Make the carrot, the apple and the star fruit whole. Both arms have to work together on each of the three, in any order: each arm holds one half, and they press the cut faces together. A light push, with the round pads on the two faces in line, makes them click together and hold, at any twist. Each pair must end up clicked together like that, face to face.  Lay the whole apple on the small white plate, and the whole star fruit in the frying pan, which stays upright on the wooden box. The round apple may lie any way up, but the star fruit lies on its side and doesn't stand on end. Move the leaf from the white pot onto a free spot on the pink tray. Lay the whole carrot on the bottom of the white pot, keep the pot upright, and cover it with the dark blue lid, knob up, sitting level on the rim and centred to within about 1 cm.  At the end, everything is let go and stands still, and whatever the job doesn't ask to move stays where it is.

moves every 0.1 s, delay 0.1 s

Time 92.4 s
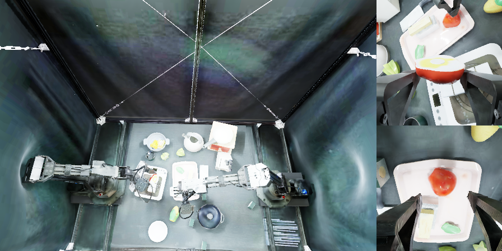C564 R499803295503600497401502490061 L457781311570572505539457581047

L493506493499503504500
L495506495499503504500
L496505495499502503500
L495505495499502503500
L495505495500502503500
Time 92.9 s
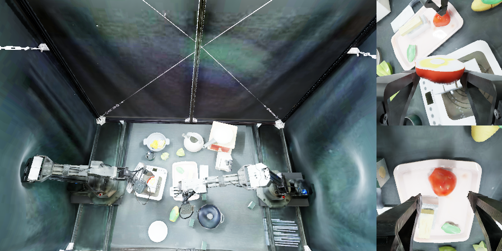C564 R499803295503600497401502490061 L455782308568573501543459580047

L496505496500502503500
L498505498500502503500
L500504500
L500503501
L500503503
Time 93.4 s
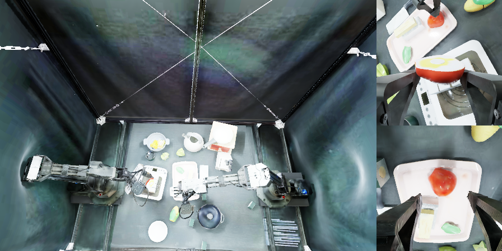C564 R499803295503600497401502490061 L454782306567574499546460579047

L501503503
L501502502
hold
hold
hold
